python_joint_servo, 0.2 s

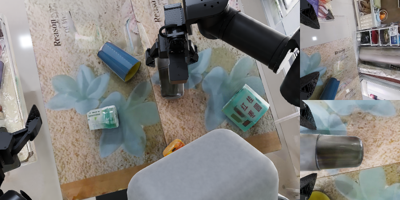R joints -59 -22 73 -62 32 -42 79, 429 -89 27, -13 3 -99, 17 99 1, 92. L joints 19 9 28 -154 -13 73 -55, 379 322 227, 78 -25 -57, -29 -96 2, 92. Camera 152 44 1103, 17 -4 -98, -24 -97 0
right.servo_j([-1.035, -0.379, 1.282, -1.078, 0.554, -0.738, 1.380])
right.gripper.move(0.092)
left.servo_j([0.338, 0.157, 0.481, -2.690, -0.227, 1.277, -0.964])
left.gripper.move(0.092)

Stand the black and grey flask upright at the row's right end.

right.servo_j([-1.035, -0.371, 1.286, -1.059, 0.555, -0.748, 1.374])
right.gripper.move(0.053)
